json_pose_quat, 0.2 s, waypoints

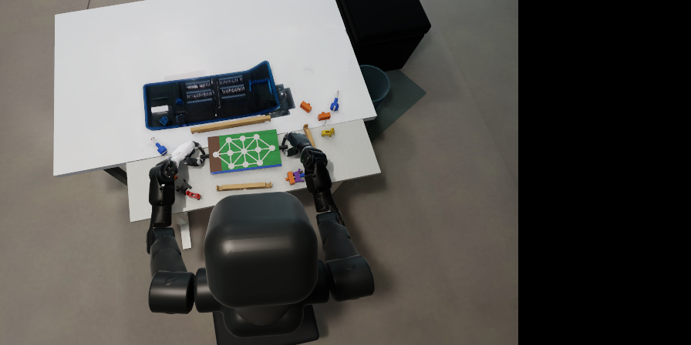R 499 -128 6, 6 65 -76, 100 -4 5, 15, tips -33 90 167, -36 131 177, -33 94 115, -52 95 113, -70 99 108. L 485 188 10, -3 -70 -71, 100 0 -5, 15, tips 4 93 163, 5 133 174, 14 99 112, 32 102 111, 50 107 111. Camera 25 -5 1151, 31 -2 -95, -8 -100 -1
{"right": {"position": [0.499, -0.128, 0.006], "rotation": [0.224, -0.670, -0.657, -0.263], "gripper": 0.015, "thumb": [-0.033, 0.090, 0.167], "index": [-0.036, 0.131, 0.177], "middle": [-0.033, 0.094, 0.115], "ring": [-0.052, 0.095, 0.113], "little": [-0.070, 0.099, 0.108]}, "left": {"position": [0.485, 0.188, 0.010], "rotation": [0.253, 0.645, 0.662, -0.285], "gripper": 0.015, "thumb": [0.004, 0.093, 0.163], "index": [0.005, 0.133, 0.174], "middle": [0.014, 0.099, 0.112], "ring": [0.032, 0.102, 0.111], "little": [0.050, 0.107, 0.111]}}

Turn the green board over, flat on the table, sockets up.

{"right": {"position": [0.500, -0.128, 0.005], "rotation": [0.224, -0.670, -0.658, -0.263], "gripper": 0.000}, "left": {"position": [0.485, 0.188, 0.008], "rotation": [0.250, 0.644, 0.664, -0.287], "gripper": 0.000}}
